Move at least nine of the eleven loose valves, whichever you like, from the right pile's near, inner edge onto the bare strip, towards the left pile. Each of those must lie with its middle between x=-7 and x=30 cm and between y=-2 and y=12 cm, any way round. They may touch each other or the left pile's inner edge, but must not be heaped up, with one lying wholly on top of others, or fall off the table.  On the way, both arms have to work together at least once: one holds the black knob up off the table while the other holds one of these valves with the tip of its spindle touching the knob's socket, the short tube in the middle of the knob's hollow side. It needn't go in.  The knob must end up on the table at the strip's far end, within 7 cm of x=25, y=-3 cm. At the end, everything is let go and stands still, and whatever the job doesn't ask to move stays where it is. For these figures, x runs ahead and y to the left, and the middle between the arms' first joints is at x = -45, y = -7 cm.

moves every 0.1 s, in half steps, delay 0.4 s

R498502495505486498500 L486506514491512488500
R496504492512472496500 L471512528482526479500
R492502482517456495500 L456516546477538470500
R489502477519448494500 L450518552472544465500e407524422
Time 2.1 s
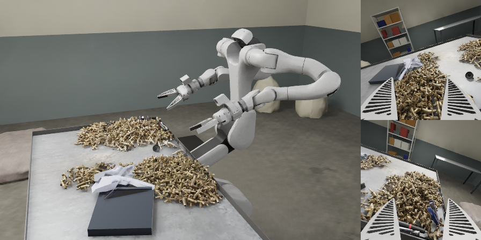C520 R475659758414539466455474585119e633619788 L515656636411533469478529593119e665594631

R487502476522446493500 L448510551470546466500e377514411
R485500476522444493500 L445500542470544470500
R485500478521444495500 L446498534471540475500
R484500479521444495500 L443490522469538478500
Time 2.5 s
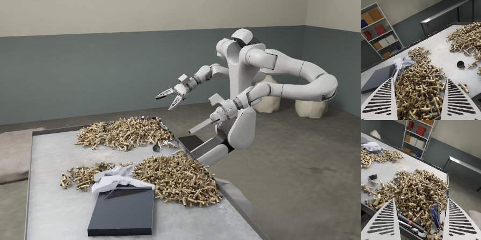C520 R474661757426547452435469569119e623629798 L510660641413546481502541591119e656594622

R487500483520450497500e357476602 L460490511478526486500
R485498488518458498500e380454591 L473490503487514493500
R492504493514468496500 L489500507495508496500
R493502495511478500500 L492498506496504499500
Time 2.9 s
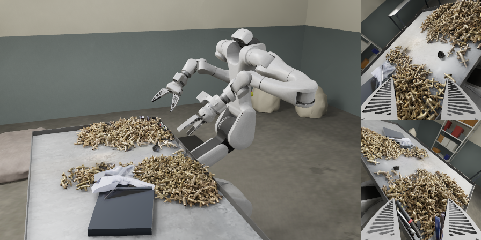C520 R473663753452559435412466534119e595641819 L502665652423564496538551577119e630590607

R494502492514466496500e408442550 L488492504494504498500
R496506486520450492500e367414557 L482486502492506497500
R490510492525444494500 L469472497491506501500
R487508493525446496500 L467468499490508503500
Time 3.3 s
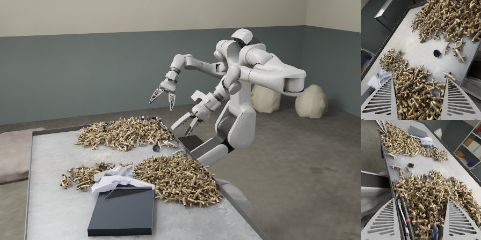C520 R471664751472568432406467506119e571635835 L499665653427569499549553569119e616578603

R482500496520452499500e374388508 L462466499487510500500e435568481
R479496499517456500500e383366501 L459470509488514498500e419536482
R483500500517466500500 L455466512490514499500
R475488504513476505500 L455464501489512500500
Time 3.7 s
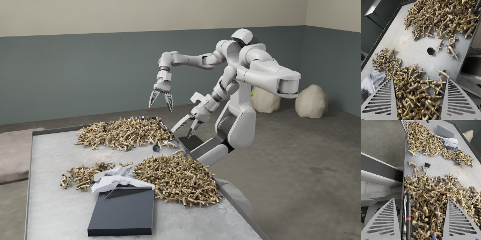C520 R472667749499577436408475471119e549621842 L500669655432573501556551566119e609580601

R470470494506480506460 L458468500489512500460
R465466490504484508460e453508477 L458470500489512500460
R464466487501486509460e460496481 L457474506486514497460
R472472488500488506460 L456478510486518493480
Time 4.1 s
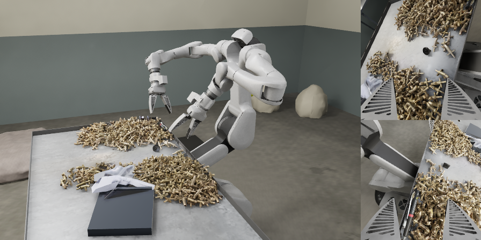C520 R473672749520583448418485445119e530604842 L498670658438578502565550557119e595585598

R475476493502490507460 L443474516483526490489
R471470492501492509477 L441482522479530486500
R477476494500492506493 L441484530478532484500
R480482495501490504500 L454502533478532479500e396410571
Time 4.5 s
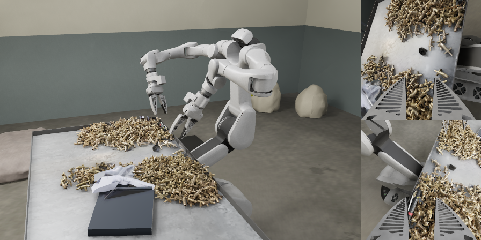C520 R472672748526585454425489435055e522604838 L495671660444583503574548547060e581575599

R476480496502490507500 L454512533475520476500e373420606
R469472491501490509500 L440504538470508477500
R477480492502490505500 L455528541468500470500
R474478491502488507500 L464538542467498467500
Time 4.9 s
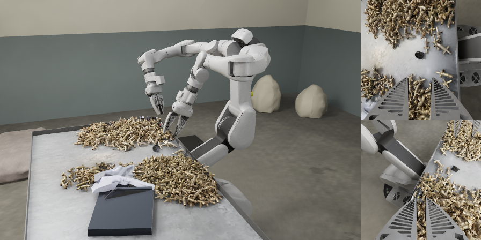C520 R472672748530586458429491431020e517600837 L488672665458591502588540525054e560562608

R474478491504484508500 L459534538468498471500e419470722
R479486493505482504500 L455530543471500475500e450492729
R471480487507472505500 L456522546476502479500
R479488486511466500500 L459522543477502481500
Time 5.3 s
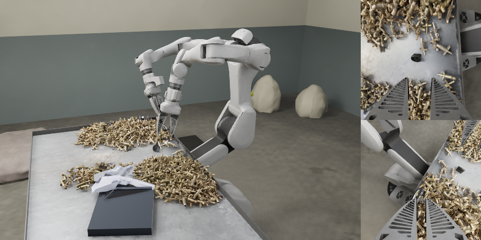C520 R471672748533586462433493426020e512595834 L480677670479596484596524515054e536551635

R469478480509464503500 L473522535482502485500
R481490487510466501500 L481522536487504489500
R488494492506480502500 L492516523494502494500
R493492491502492501500e487480478 L498508516
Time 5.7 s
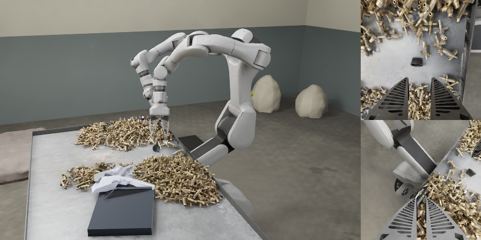C520 R471674748540588473446500416020e504587827 L473684675499593465599507515054e525553675

R499496497e494490492
R496496494
R499498496
hold
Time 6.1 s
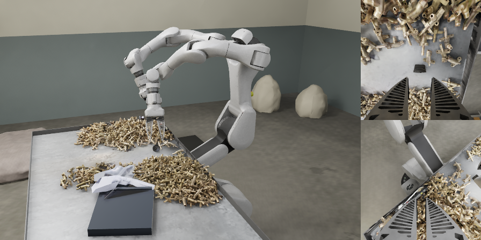C520 R468672746544589486461504408020e493578815 L470687679505590457599502515054e526564693

hold
L499520497500498500500
L498540495500494500500
L501546496
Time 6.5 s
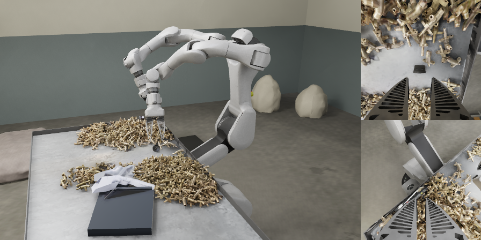C520 R468672746544589486462505408020e493577814 L470687679505590457599502514054e526565694

L505542498
L503532497
L501526496
L501516498
L500510500
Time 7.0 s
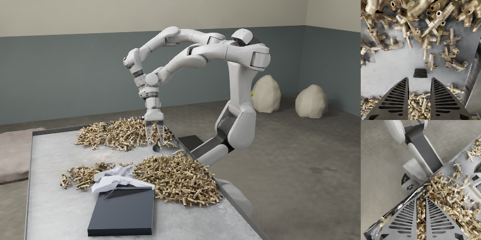C520 R468672746544589486462504408020e493577814 L469693678506590457599502517054e525570694

L498504499500500500460e495508490
L498502499500500500460e495506490
L503504497500498500465
L504502499500498500465
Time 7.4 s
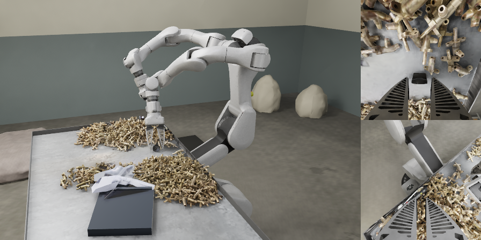C520 R468672746544589486462504408020e493577814 L470698678506590458599502517054e525573694

L504502499500498500465
L504502499
L504502499
hold
